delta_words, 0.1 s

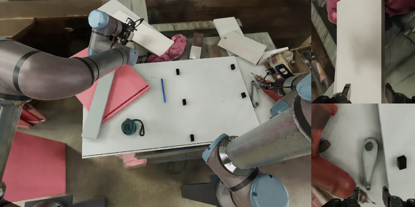R 562 683 433, 6 86 51, -99 0 12, 43. L -81 746 785, 39 74 54, -43 67 -60, 63. Camera 772, 6 90 43, 100 -7 0

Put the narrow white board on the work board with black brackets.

R right 0 open 1 L right 4 down 17 away 3 tipaway 0 open 1
